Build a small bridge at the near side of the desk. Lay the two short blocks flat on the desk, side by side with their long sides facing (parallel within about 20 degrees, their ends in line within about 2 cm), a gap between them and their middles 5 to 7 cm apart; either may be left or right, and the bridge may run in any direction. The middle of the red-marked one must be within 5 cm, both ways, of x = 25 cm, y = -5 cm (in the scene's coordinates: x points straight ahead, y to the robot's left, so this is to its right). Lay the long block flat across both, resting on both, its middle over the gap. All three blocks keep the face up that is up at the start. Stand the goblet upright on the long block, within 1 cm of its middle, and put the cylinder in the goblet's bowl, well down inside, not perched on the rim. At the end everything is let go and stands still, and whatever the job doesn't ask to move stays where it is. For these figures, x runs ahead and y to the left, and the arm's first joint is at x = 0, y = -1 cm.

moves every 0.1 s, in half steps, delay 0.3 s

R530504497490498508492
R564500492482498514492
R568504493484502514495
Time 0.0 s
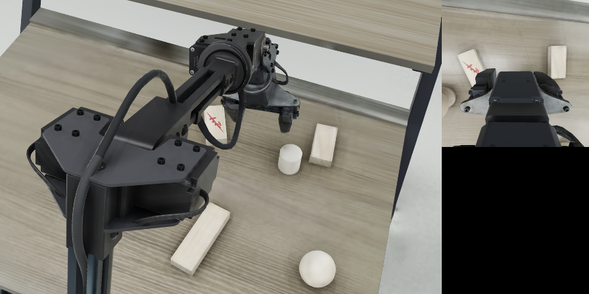C552 R517637368517596522405510531057

R569506489484506514500
R557508488484504514500
R551508493489502512500
R544506491489502510500
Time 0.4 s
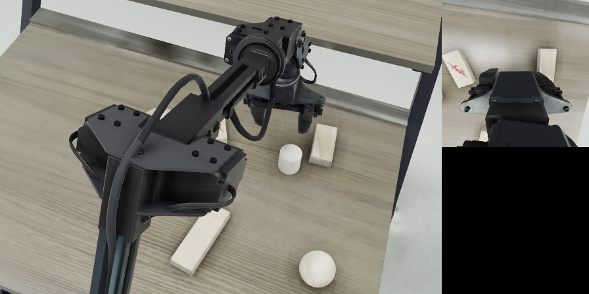C552 R524638367509599512404506527049

R535502493492502508500
R530502495497502505500
R526502496
R522502493499502504500
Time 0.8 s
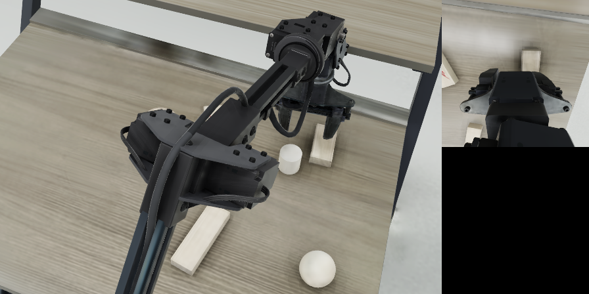C552 R532640367502600502404501526049

R519498492
R517500492
R517502492
R516502494
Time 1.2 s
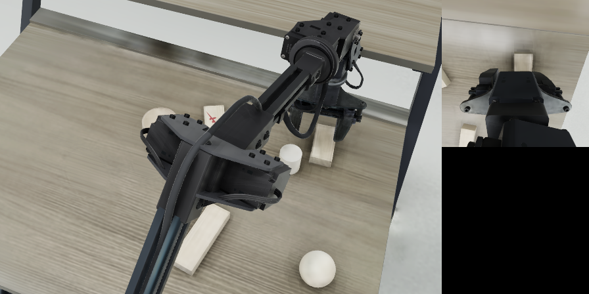C552 R535641367500600500403500526049

R511496497
R509494496
R507492496
R507492496
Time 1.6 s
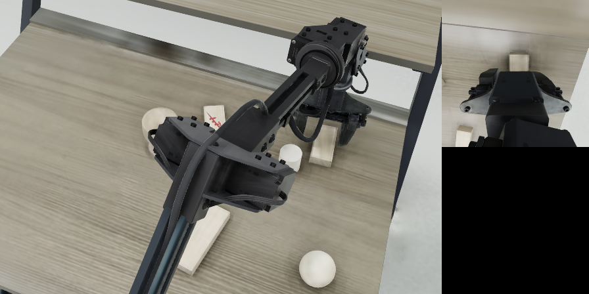C552 R537643366500600499403500526049

R507492496
R507492496
R504494499
R502496501
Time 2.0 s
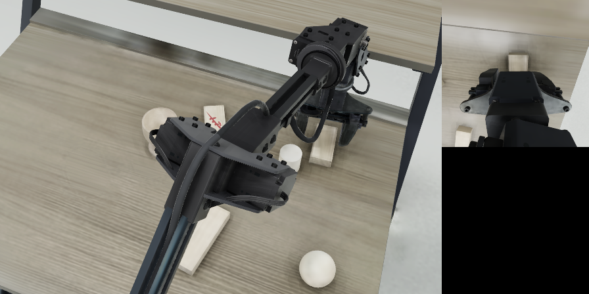C552 R537643366499600500404499526049

hold
hold
hold
R500506500
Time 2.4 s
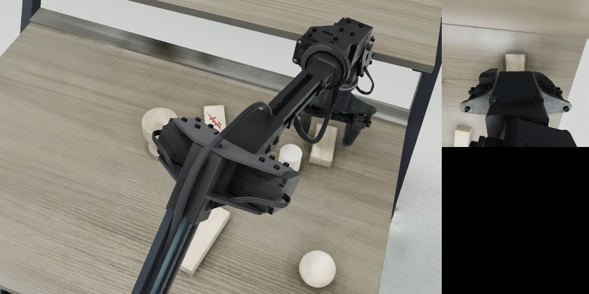C552 R538642366499600500404499527049

R500512500
R499516502
R501518502
R503518503
R501518502
R500518500
R498520499
R500520500
R498522499
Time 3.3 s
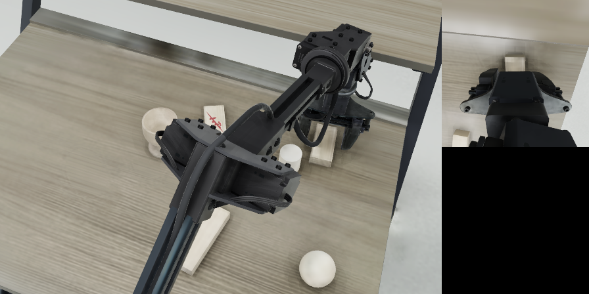C552 R538645367499600500404499527049

R498520499
R498512499
R498506499
R498504499
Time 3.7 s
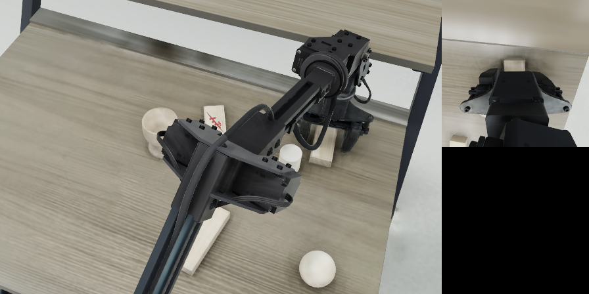C552 R539647367500600501404499527049

R498506499
R499504502
hold
hold
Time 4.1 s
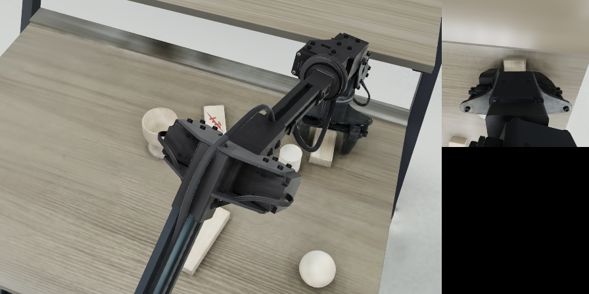C552 R538648367499600501404499527049

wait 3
R500500500498500499460
R500500500500500500460
R500500500500500500466
R500500500500500500473
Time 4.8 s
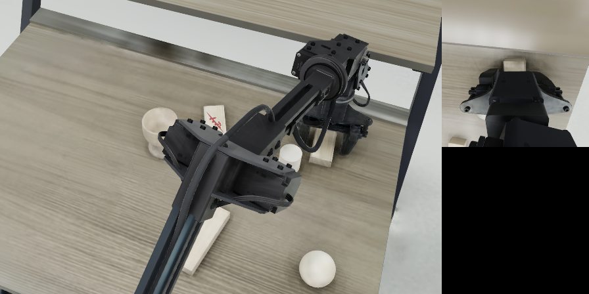C552 R538648367500600501404499527042

R500498500500500500473
R500500500500500500473
R500468492500498500490
R502436486500496500490
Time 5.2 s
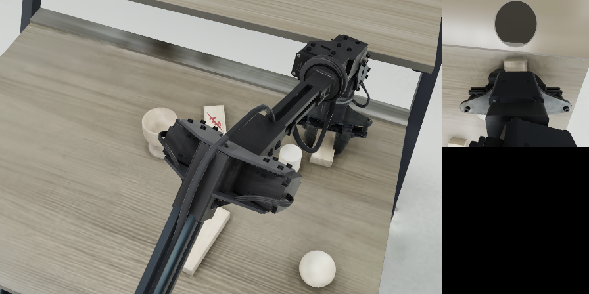C552 R538649367499600501404499527029

R494430476500486500490
R489432472502478499490
R476450457500470500490
R470460447500464500490
R467470444502464499490
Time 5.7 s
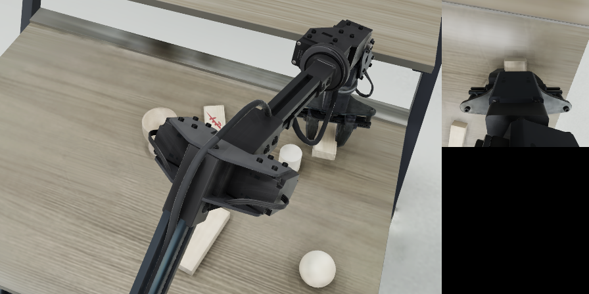C552 R537641364499600500402499519029

R471476445504466499490
R469486444502466499490
R472492447502466499490
R470496447502464499490
